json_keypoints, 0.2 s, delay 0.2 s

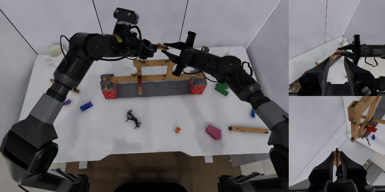R 421 -41 338, 61 73 -29, -69 31 -65, 17. L 391 23 386, 50 -64 -58, -61 -74 28, 40. Camera -5 23 834, 44 2 -90, 1 -100 -2
{"right": {"points": [348.1, -129.2, 372.8, 434.2, -46.8, 349.8, 408.7, -35.2, 325.5]}, "left": {"points": [330.2, 99.9, 455.9, 372.4, 1.3, 394.4, 408.9, 45.6, 377.5]}}

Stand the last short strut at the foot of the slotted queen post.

{"right": {"points": [346.5, -127.1, 376.8, 426.5, -41.4, 349.5, 412.8, -35.0, 336.5]}, "left": {"points": [332.2, 96.5, 455.4, 373.8, -3.3, 395.4, 410.7, 40.3, 378.2]}}
